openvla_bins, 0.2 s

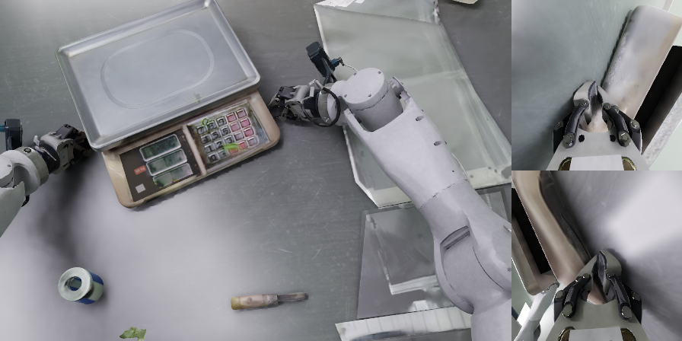R 35 -143 914, -69 -12 72, 59 48 64, 0. L -348 -74 887, 34 -44 83, 27 -80 -53, 0. Camera 798, 0 -38 -92

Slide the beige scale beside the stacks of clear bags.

124 128 124 128 126 128 0 132 124 125 131 129 128 0
